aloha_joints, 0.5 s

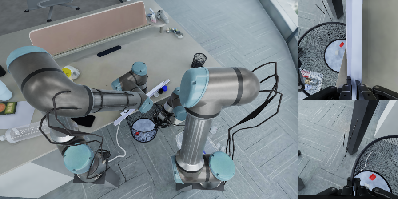R joints 95 -67 139 -142 -66 37, 278 -38 671, -34 38 -86, 61 78 10, 8. L joints 44 -79 125 -136 -90 -2, 406 72 779, -1 0 -100, 69 72 -1, 9. Camera -154 11 1708, 53 1 -85, 5 -100 2
[0.768, -1.378, 2.187, -2.372, -1.576, -0.036, 0.10, 1.658, -1.177, 2.421, -2.470, -1.149, 0.652, 0.09]

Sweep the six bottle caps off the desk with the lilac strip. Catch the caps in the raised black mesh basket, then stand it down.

[0.697, -1.396, 2.208, -2.380, -1.576, -0.106, 0.00, 1.420, -1.161, 2.326, -2.307, -1.240, 0.414, 0.00]
